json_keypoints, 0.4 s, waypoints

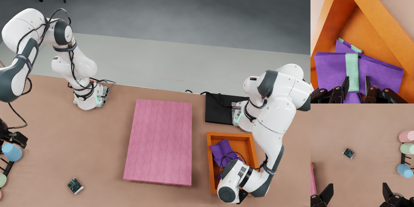R 550 -531 499, -3 1 -100, 2 -100 -1, 90. L 363 410 54, -55 27 -79, 64 -47 -61, 34. Camera 854 64 1334, -57 -9 -82, -16 99 0
{"right": {"points": [553.3, -531.5, 618.5, 549.1, -476.1, 498.8, 551.2, -585.7, 498.2]}, "left": {"points": [429.7, 377.8, 148.5, 380.2, 397.8, 37.7, 346.1, 423.1, 70.5]}}

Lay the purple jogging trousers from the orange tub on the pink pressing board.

{"left": {"points": [429.3, 376.1, 148.5, 369.0, 403.9, 48.0, 356.3, 413.4, 60.2]}}
